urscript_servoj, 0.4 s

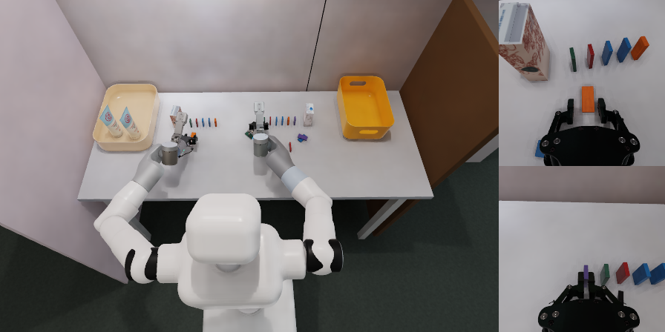R joints 50 10 -57 -58 64 21 -39, 704 -109 41, 87 -1 -50, -2 -100 0, 6. L joints -46 41 56 -81 -73 36 24, 641 209 29, 77 -15 -63, -20 -98 -1, 35. Camera -193 -46 1184, 50 -1 -87, -3 -100 -1
servoj([0.8687, 0.1755, -0.9949, -1.0116, 1.1095, 0.3717, -0.6846]) # right
rq_move(232) # right
servoj([-0.8018, 0.7219, 0.9827, -1.4149, -1.2704, 0.6292, 0.4276]) # left
rq_move(126) # left

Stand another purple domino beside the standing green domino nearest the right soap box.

servoj([0.8810, 0.1474, -1.0015, -0.9477, 1.1004, 0.3483, -0.6636]) # right
rq_move(185) # right
servoj([-0.7940, 0.7040, 0.9967, -1.3801, -1.2565, 0.6064, 0.4083]) # left
rq_move(255) # left
